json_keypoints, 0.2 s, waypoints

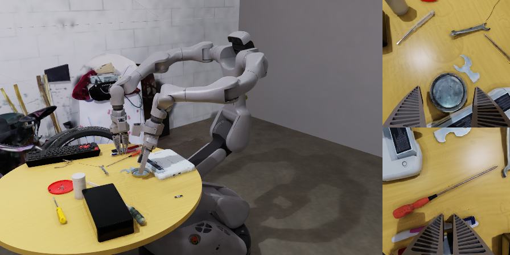R 369 -152 21, 0 5 -100, 99 -17 -1, 18. L 372 107 45, 32 -12 -94, -35 -94 0, 111. Base. Camera 959 1580 816, -48 -81 -34, -86 51 0
{"right": {"points": [369.0, -158.5, 140.4, 349.9, -149.0, 20.9, 387.2, -155.2, 20.4]}, "left": {"points": [333.4, 121.3, 158.2, 348.9, 45.6, 45.6, 394.7, 167.9, 45.3]}, "base": [0.0, 0.0, 0.000]}

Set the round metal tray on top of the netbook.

{"right": {"points": [372.5, -156.8, 145.3, 354.1, -147.2, 25.5, 392.4, -153.5, 25.4]}, "left": {"points": [332.7, 118.8, 153.5, 347.3, 42.2, 41.1, 393.3, 165.3, 40.0]}}
